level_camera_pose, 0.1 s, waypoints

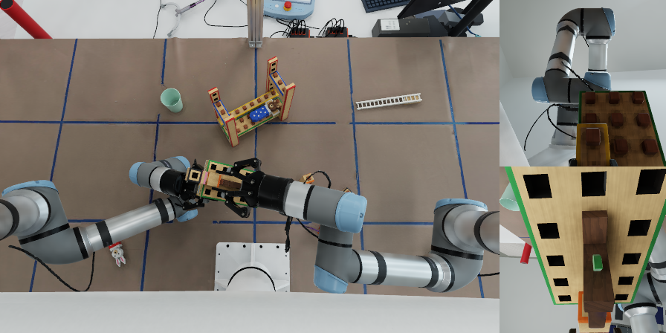R -86 676 131, -91 32 26, -23 13 -96, 37. L -111 777 119, 86 -43 -27, 22 -16 96, 32. Camera 1103, -2 97 24, 100 2 0
R478669283409532526477513404037 L472694280586457473522484596032

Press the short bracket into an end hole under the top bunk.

R483662281409533525478513403038 L472694280586457473522484596000
